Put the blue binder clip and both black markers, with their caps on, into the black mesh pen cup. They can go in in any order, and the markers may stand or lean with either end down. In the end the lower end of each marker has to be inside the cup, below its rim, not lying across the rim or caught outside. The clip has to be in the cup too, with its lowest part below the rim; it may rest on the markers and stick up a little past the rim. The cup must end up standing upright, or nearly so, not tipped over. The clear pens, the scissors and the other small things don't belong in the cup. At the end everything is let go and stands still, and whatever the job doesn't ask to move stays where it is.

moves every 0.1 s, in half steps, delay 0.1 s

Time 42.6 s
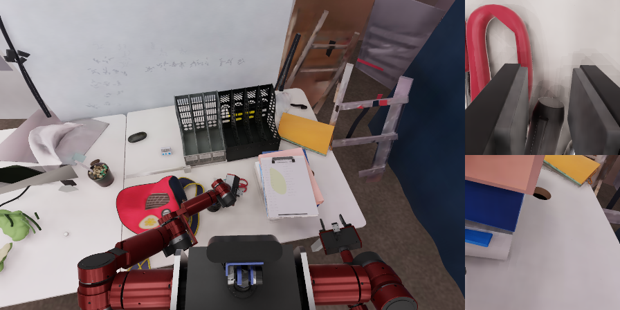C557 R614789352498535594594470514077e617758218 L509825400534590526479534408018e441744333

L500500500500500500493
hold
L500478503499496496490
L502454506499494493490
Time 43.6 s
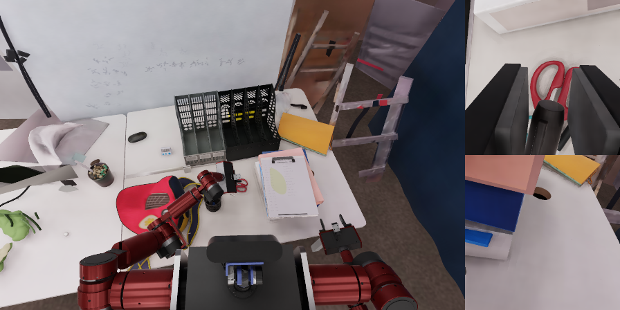C557 R614789352498535594594470514077e617758218 L509791406556575537519531407018e428757330

L470384513496462452490
L462386504496458445490
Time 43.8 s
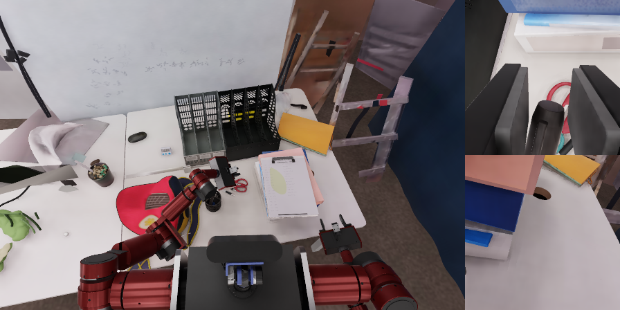C557 R614789352498535594594470514077e617758218 L507777408562565544537525411018e427761327

L456418473494454444490e503570419
L451444447493452442490e516580384
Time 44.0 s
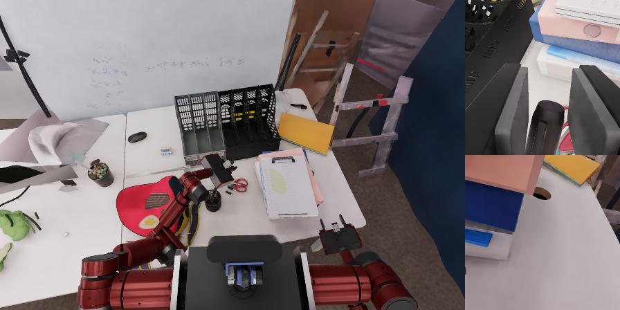C557 R614789352498535594594470514077e617758218 L502765408566551555557514419018e427767320

L450490435494458446490
L452524431494462449490
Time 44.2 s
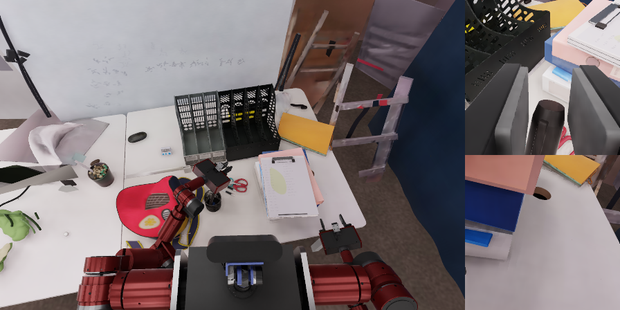C557 R614789352498535594594470514077e617758218 L496759403565538566572499431018e429775307

L470546458493476468490
L487560487495492486490e476520450
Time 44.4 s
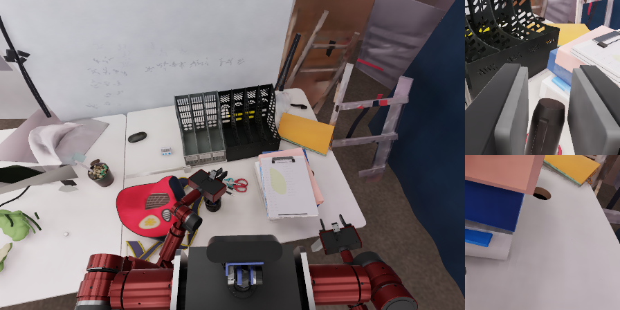C557 R614789352498535594594470514077e617758218 L491762397561528574579485440018e431781292

L494532499e473512488
L497512500
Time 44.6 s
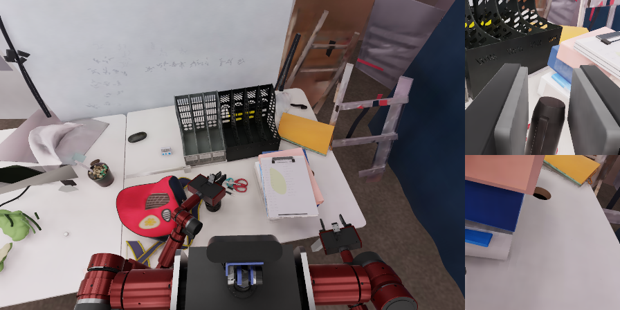C557 R614789352498535594594470514077e617758218 L490767396561526575579481442018e430783287

hold
hold
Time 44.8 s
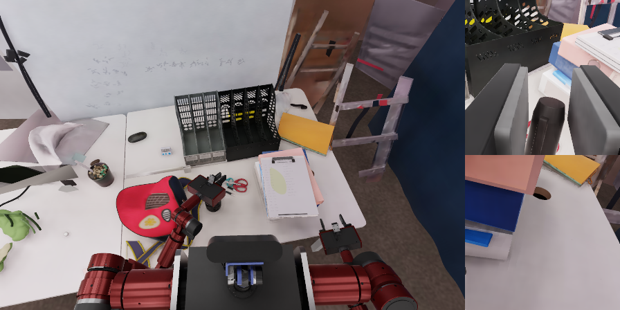C557 R614789352498535594594470514077e617758218 L490768396561527575579481442018e429783287

L495520494
L491540489
L488558484
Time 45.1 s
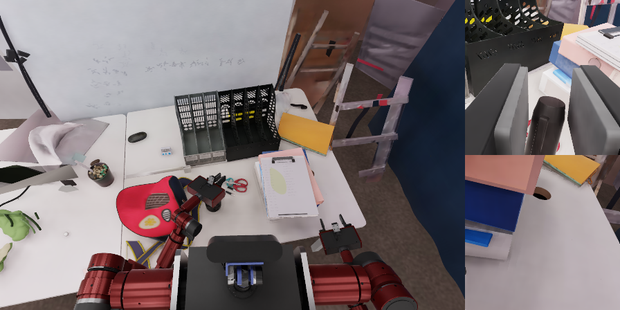C557 R614789352498535594594470514077e617758218 L490770395561526575579481442018e427784285

L487566483
L487566483
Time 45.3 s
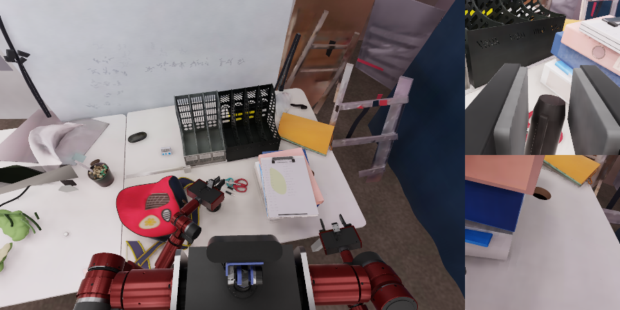C557 R614789352498535594594470514077e617758218 L488778393561526575579481442018e424785281

L488560484
L491544489
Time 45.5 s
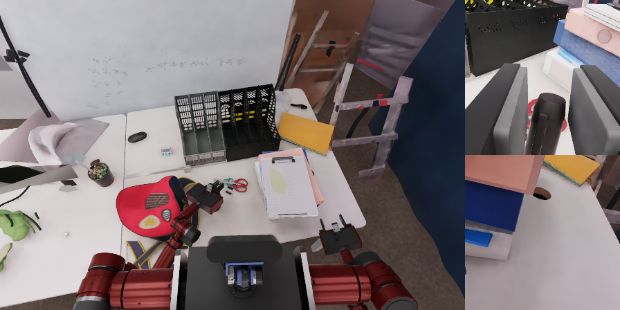C557 R614789352498535594594470514077e617758218 L487783392561526575579481442019e422786278

L494532492
L496518495498500501514
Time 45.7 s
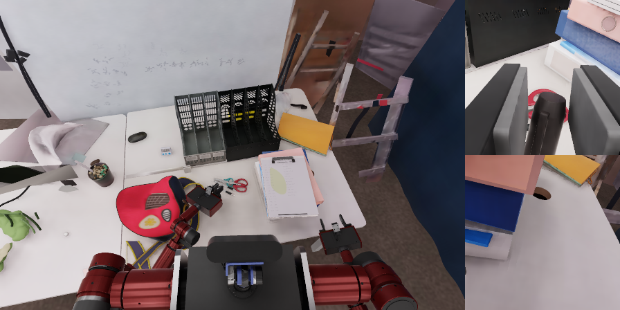C557 R614789352498535594594470514077e617758218 L486787391561526575579481442019e421786276

L498506497498500501508
Le488502504
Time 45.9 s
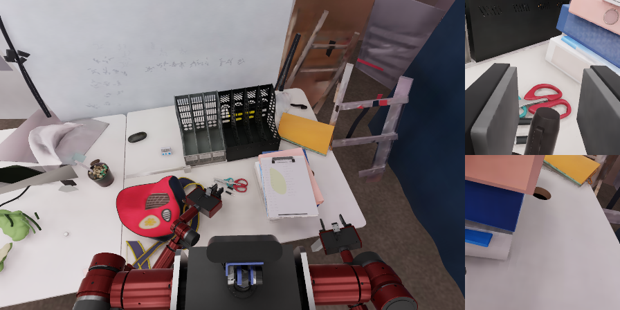C557 R614789352498535594594470514077e617758218 L486788390561527575580481442027e420786276

Le488502504
hold
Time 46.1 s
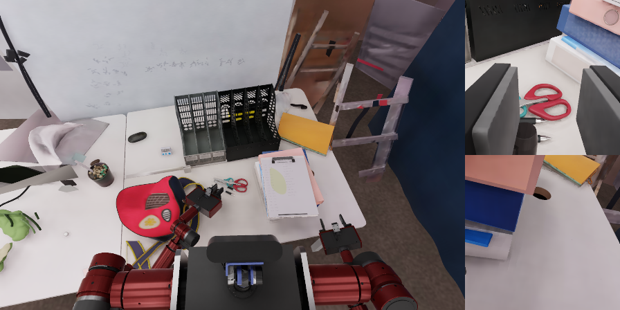C557 R614789352498535594594470514077e617758218 L486788390561527575580481443027e419787276

hold
hold
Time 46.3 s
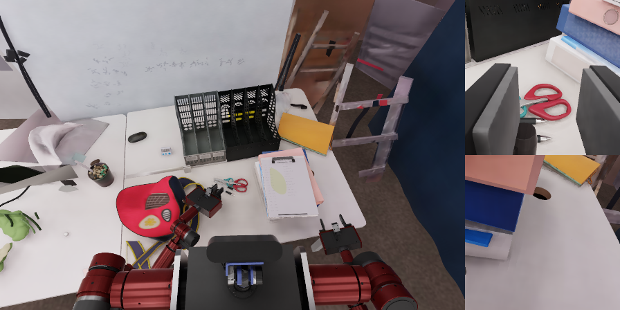C557 R614789352498535594594470514077e617758218 L486788390561527575580481442026e419787276

hold
L500480500
L500460500
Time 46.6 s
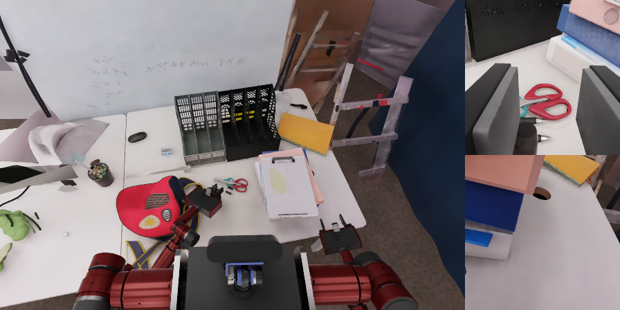C557 R614789352498535594594470514077e617758218 L486787390560528575580481442026e419786277

L518446478506508505523
L536438452512516509523
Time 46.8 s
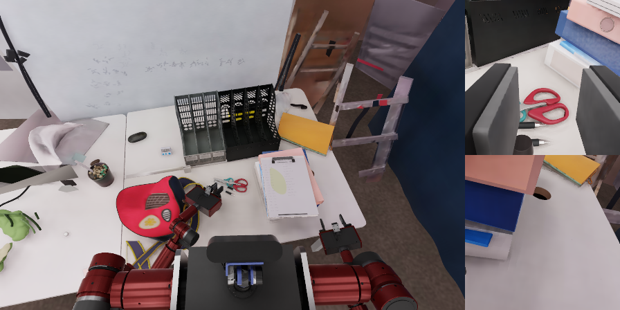C557 R614789352498535594594470514077e617758218 L487783389561527574579482441034e419786277

L547456433514522512507
L552474424517526515500
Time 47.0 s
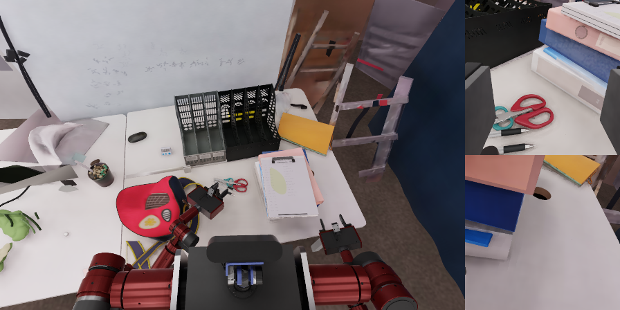C557 R614789352498535594594470514077e617758218 L491777383565526571575489435049e419787277

L540486441511520511500e471504505
L528492461508514507500e481502507
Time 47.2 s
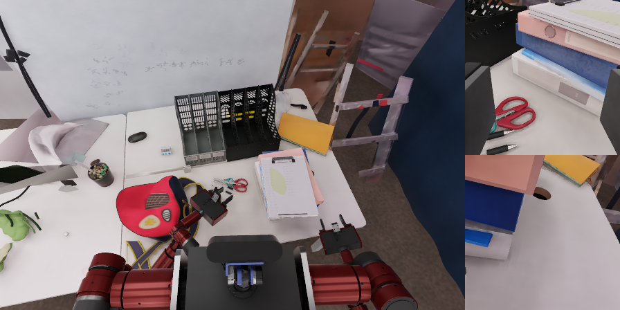C557 R614789352498535594594470514077e617758218 L496774376570526566569496428049e416787277

L514496482505508504500
L502500496
